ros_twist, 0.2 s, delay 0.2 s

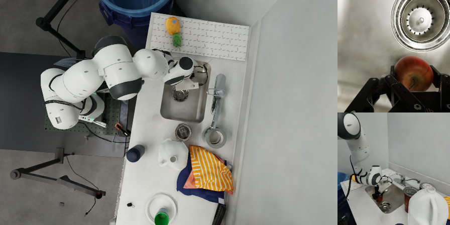R 523 226 -121, 0 0 -100, -98 -18 0, 63. Camera 468 -71 1131, -2 6 -100, 100 7 -1

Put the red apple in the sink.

twist: {linear: {x: 0.002, y: -0.002, z: -0.001}, angular: {x: -0.01, y: -0.01, z: 0.01}}
gripper: {position: 0.087}
